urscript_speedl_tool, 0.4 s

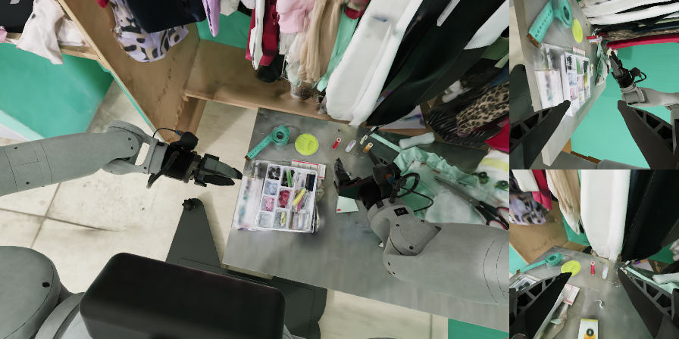R 242 661 262, -13 48 87, 99 -1 15, 82. L -50 662 209, 93 30 -19, 30 -95 -6, 81. Camera 767, 0 94 33, 100 0 0

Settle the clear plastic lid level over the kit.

speedl(in_tool([0.000, 0.000, 0.000, 0.00, 0.00, 0.00]), a=5) # right
rq_move(0) # right
speedl(in_tool([0.001, -0.001, 0.001, 0.00, 0.00, 0.00]), a=5) # left
rq_move(0) # left
